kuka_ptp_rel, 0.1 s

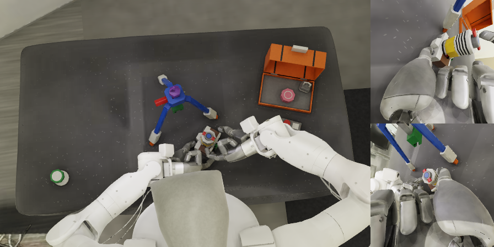R joints 72 -65 -6 106 116 -52 -20, 370 -96 115, 61 70 -37, 77 -63 10, 68, tips -57 -58 199, -54 -137 198, -23 -77 97, -4 -81 91, 15 -88 82. L joints 25 -32 30 96 110 -37 3, 360 -59 27, 76 -56 -31, -59 -81 2, 59, tips -51 65 200, -50 137 199, -21 75 100, -1 76 94, 18 83 84. Camera 75 26 1538, 24 -2 -97, -10 -100 0

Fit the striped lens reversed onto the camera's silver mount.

R: PTP_REL {A1 2.94, A2 -0.33, A3 -1.77, A4 1.28, A5 -0.05, A6 -0.51, A7 1.23}
R: GRIP(70.6)
R: SET_index({index_x -0.4, index_y -0.9, index_z 0.0})
L: GRIP(43.1)
